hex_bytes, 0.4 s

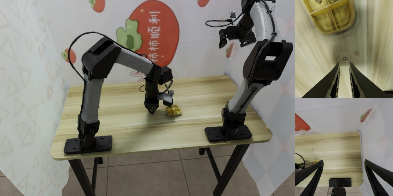R 382 413 838, -4 89 46, 100 1 8, 98. L 21 691 702, 3 100 1, -8 1 -100, 25. Camera 724, 0 66 75, 100 0 0

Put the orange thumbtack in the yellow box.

80080080080080080000086580286E7D77CA839BBF
